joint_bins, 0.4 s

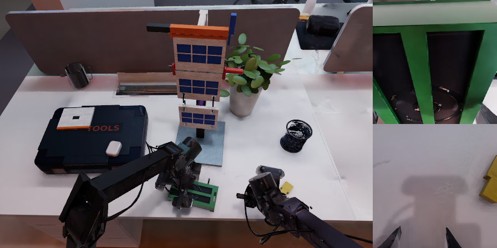R joints 26 78 43 -24 19 32, 306 -205 52, 54 -7 -84, -17 -99 -2, 36. L joints -38 119 92 -55 13 -116, 319 15 33, -7 -26 -96, 98 -20 -1, 78. Camera 4 -4 815, 61 6 -79, 5 -100 -3

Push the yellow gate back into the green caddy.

139 141 126 129 179 178 105 128 128 128 128 128 128 107
